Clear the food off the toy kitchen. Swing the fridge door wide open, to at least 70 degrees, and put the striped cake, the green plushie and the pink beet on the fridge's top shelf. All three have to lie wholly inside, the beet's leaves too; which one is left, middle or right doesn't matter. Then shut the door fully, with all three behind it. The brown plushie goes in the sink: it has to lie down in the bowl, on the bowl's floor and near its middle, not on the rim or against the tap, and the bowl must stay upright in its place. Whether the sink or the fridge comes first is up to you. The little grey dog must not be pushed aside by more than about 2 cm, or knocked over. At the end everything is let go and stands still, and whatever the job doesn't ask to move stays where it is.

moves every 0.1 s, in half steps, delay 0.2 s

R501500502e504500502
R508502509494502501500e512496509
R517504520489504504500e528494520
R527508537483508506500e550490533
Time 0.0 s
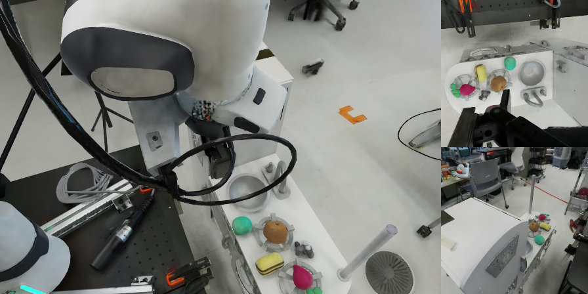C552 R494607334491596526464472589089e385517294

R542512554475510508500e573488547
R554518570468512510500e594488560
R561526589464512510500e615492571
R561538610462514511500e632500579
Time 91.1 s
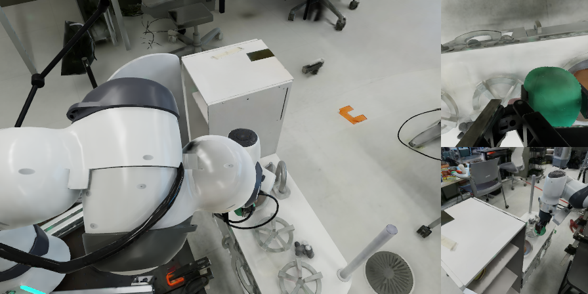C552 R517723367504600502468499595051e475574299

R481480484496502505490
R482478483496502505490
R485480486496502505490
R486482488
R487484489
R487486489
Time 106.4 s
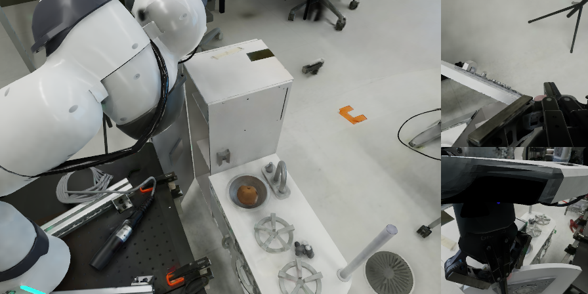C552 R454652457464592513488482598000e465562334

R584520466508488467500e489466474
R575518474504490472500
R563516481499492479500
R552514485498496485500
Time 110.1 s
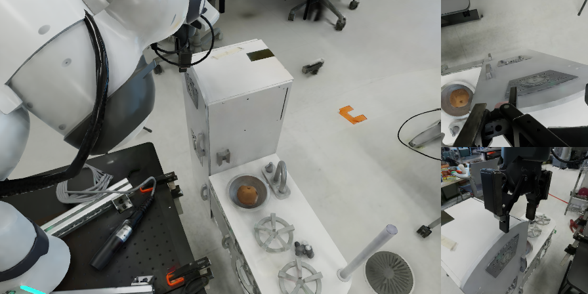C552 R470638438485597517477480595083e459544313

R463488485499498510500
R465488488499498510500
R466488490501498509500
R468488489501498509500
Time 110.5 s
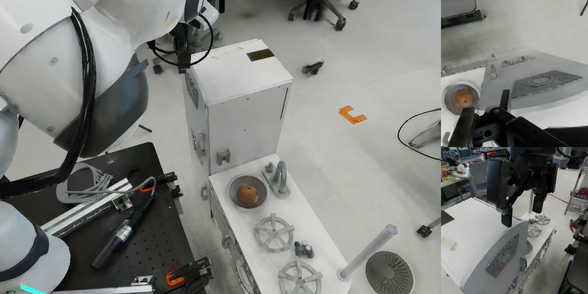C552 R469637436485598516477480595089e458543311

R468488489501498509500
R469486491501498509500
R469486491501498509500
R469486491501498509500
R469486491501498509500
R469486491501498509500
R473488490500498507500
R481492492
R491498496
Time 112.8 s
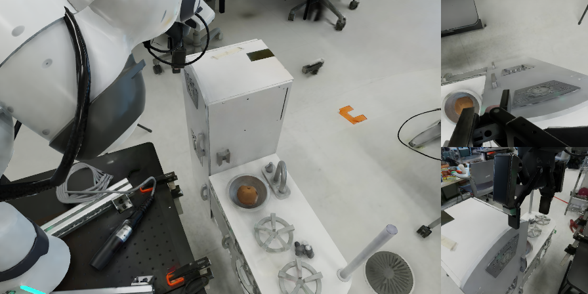C552 R465636435481597516477480595089e458542310

done
